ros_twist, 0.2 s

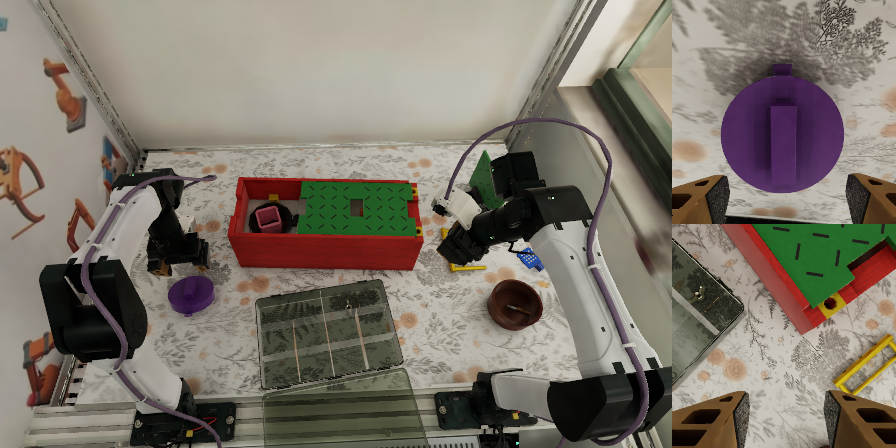R 265 -225 236, 31 38 -87, 77 -64 -1, 39. L 291 320 109, -15 0 -99, 10 -100 -2, 61. Camera -102 16 879, 54 -3 -84, -5 -100 1

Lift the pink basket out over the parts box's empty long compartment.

right_twist: {linear: {x: 0.000, y: 0.000, z: 0.000}, angular: {x: 0.00, y: 0.00, z: 0.00}}
right_gripper: {position: 0.040}
left_twist: {linear: {x: 0.064, y: -0.083, z: 0.166}, angular: {x: 0.09, y: -0.53, z: 0.12}}
left_gripper: {position: 0.062}
